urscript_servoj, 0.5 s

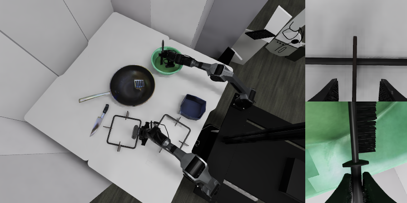R joints 1 148 -134 -41 38 -102, 667 -351 106, 70 -36 -61, 64 69 32, 11. L joints -12 119 -91 15 43 -41, 492 250 78, 37 11 -92, 34 -94 2, 37. Camera 375 299 1095, 16 -26 -95, -86 -51 0
servoj([0.0154, 2.5844, -2.3421, -0.7174, 0.6613, -1.7859]) # right
rq_move(228) # right
servoj([-0.2145, 2.0715, -1.5804, 0.2635, 0.7588, -0.7175]) # left
rq_move(161) # left

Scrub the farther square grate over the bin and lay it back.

rq_move(255) # right
servoj([-0.2062, 2.1784, -1.5717, 0.3041, 0.6682, -0.7559]) # left
rq_move(189) # left
